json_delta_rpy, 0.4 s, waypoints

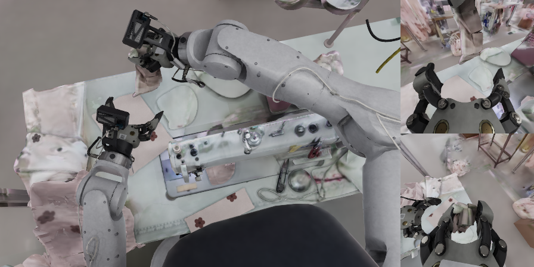R 589 99 279, 41 78 -47, 88 -47 -1, 47. L 488 129 184, 87 -45 -19, -46 -89 -1, 121. Camera 211 25 1006, 20 -4 -98, -22 -98 0

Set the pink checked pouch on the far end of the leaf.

{"right": {"position": {"x": 0.0, "y": 0.1, "z": 0.0}, "grip": 0.01}, "left": {"position": {"x": 67.1, "y": -41.2, "z": 0.4}, "rotation": {"roll": -3.1, "pitch": -5.1, "yaw": -0.3}, "grip": 0.67}}
